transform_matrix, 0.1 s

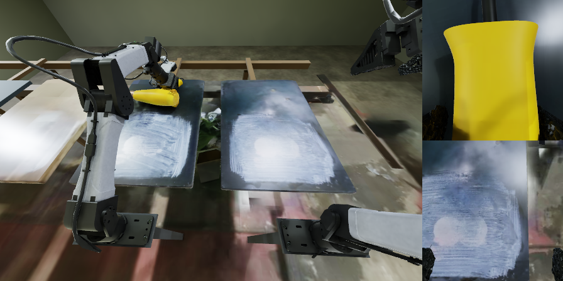R 277 -328 302, 50 -1 -86, -1 -100 0, 94. L 617 239 25, 45 -16 -88, -28 -96 3, 69. Camera -19 4 453, 58 3 -81, 3 -100 -2
right matrix: 0.864 -0.013 0.503 0.277 -0.010 -1.000 -0.009 -0.328 0.503 0.002 -0.864 0.302; gripper: 0.094
left matrix: 0.850 -0.277 0.448 0.617 -0.230 -0.960 -0.158 0.239 0.474 0.031 -0.880 0.025; gripper: 0.069

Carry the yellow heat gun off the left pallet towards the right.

left matrix: 0.826 -0.278 0.490 0.616 -0.228 -0.960 -0.161 0.240 0.515 0.022 -0.857 0.063; gripper: 0.040
